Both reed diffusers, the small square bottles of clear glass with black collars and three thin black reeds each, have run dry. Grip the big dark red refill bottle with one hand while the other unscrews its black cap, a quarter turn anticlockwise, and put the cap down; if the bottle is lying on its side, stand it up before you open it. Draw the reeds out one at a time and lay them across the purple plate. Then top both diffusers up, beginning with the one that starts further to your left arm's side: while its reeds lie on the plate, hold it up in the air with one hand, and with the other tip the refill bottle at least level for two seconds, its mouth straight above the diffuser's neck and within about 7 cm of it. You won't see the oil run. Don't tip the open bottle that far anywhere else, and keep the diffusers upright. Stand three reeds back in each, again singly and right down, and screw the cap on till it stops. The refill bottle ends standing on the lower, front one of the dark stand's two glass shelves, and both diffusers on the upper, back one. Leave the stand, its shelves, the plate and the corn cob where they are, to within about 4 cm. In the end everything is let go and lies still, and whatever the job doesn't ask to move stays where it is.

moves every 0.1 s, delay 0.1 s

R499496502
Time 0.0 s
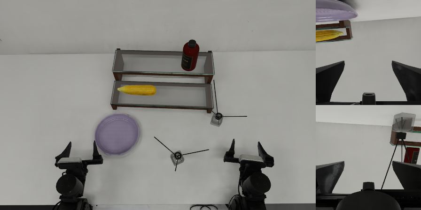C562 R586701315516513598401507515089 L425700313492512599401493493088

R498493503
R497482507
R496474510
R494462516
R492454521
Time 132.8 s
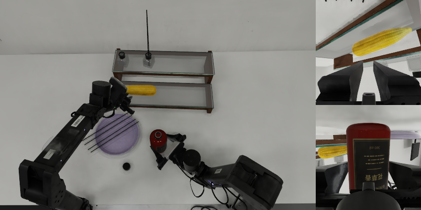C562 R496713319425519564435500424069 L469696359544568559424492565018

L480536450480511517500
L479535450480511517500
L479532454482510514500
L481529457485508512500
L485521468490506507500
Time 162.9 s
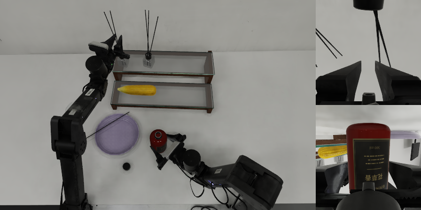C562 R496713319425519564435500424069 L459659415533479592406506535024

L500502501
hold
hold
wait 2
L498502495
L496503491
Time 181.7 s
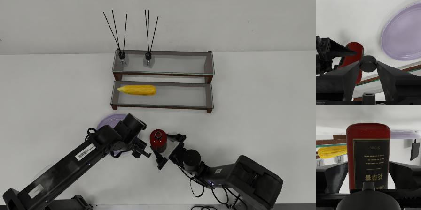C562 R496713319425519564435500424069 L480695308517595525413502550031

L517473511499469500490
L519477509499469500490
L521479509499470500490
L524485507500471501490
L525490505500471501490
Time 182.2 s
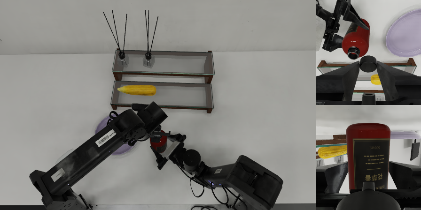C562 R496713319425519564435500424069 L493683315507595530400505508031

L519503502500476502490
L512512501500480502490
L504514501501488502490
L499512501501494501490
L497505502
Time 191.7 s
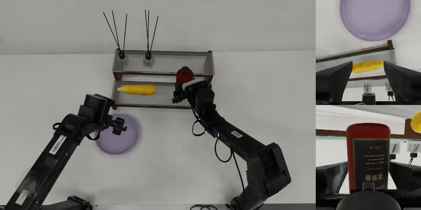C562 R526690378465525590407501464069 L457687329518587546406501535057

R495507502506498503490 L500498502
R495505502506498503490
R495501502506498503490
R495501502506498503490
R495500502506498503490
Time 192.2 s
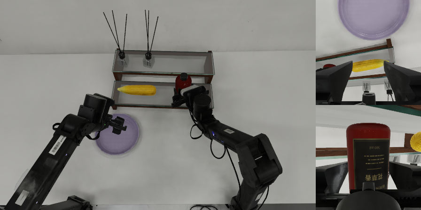C562 R526701379465525590407501464069 L457687330517587547406500534057

R495501502505498503490
R495500500503498502520
R496500499502498501520
R496500499501498500517
R496504498
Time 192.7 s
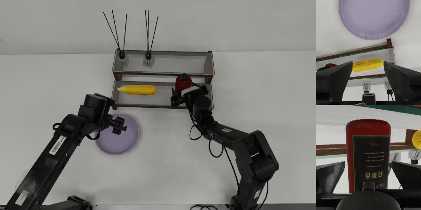C562 R525700380465518592407500464087 L457687330517587547406500534057

R496506498
R496505498
R497505498
R498504498
R498503498
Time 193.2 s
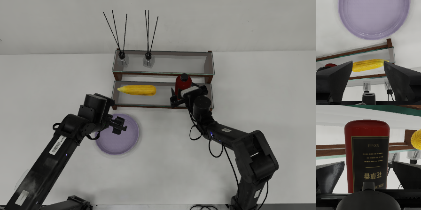C562 R525700380464518591407500463088 L457687330517587547406500534057

hold
hold
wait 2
R503498494
R505496488
R509491478
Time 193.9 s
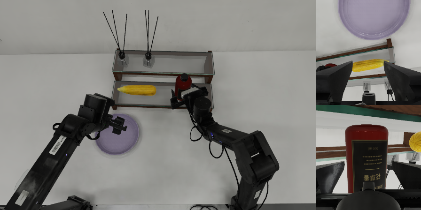C562 R525701378464520591407500463088 L457687330517587547406500534057

R511488472
R513486468
R513486467
R514487465
R515487463
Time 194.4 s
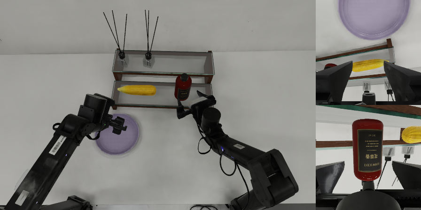C562 R531696363463519591407500463088 L457687330517587547406500534057

R514488467
R512490472
R508494481
R506496487
R503498494
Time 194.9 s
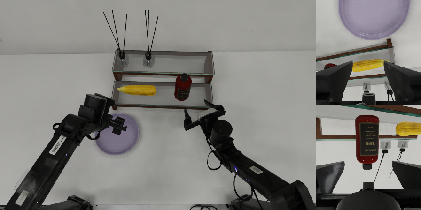C562 R536692350463518591407500462088 L457687330517587547406500534057

R502499498
hold
R501498500
R501498500
R501498500
R501498500
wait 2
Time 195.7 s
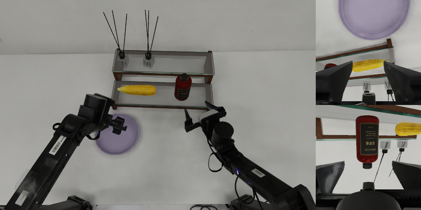C562 R537691349463518591408500462088 L457687330517587547406500534057

hold
hold
hold
hold
hold
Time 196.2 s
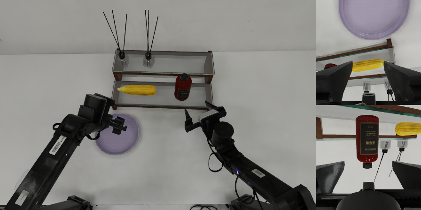C562 R537691349463518591408500462088 L457687330517587547406500534057

hold
hold
hold
hold
hold
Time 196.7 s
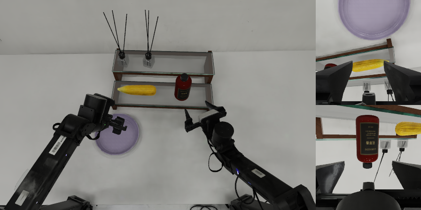C562 R537691349463518591407500462088 L457687330517587547406500534057

hold
hold
hold
hold
hold
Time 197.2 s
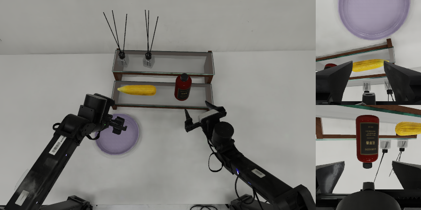C562 R537691349463518591407500462088 L457687330517587547406500534057

done
